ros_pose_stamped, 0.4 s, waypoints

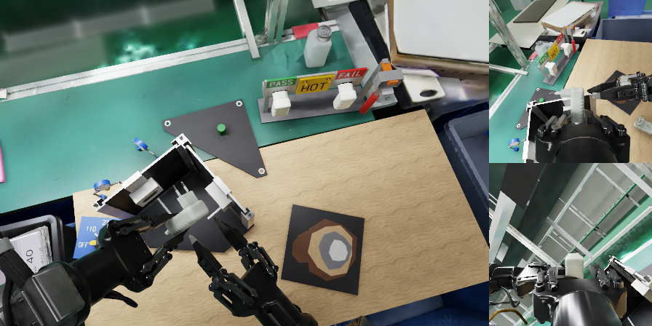R 385 175 311, 57 82 6, 58 -35 -73, 58. L 390 221 292, 57 -36 -74, -66 -74 -15, 24. Camera 363 114 768, 28 7 -96, 23 -97 0
right_pose: {position: {x: 0.3846, y: 0.1751, z: 0.3113}, orientation: {x: -0.683, y: -0.048, z: -0.455, w: 0.570}}
right_gripper: {position: 0.0581}
left_pose: {position: {x: 0.3896, y: 0.2211, z: 0.2920}, orientation: {x: 0.861, y: -0.359, z: 0.355, w: 0.059}}
left_gripper: {position: 0.0240}

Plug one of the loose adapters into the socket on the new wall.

right_pose: {position: {x: 0.4057, y: 0.2015, z: 0.3123}, orientation: {x: -0.685, y: -0.048, z: -0.455, w: 0.567}}
right_gripper: {position: 0.0580}
left_pose: {position: {x: 0.3896, y: 0.2211, z: 0.2920}, orientation: {x: 0.861, y: -0.359, z: 0.355, w: 0.060}}
left_gripper: {position: 0.0000}
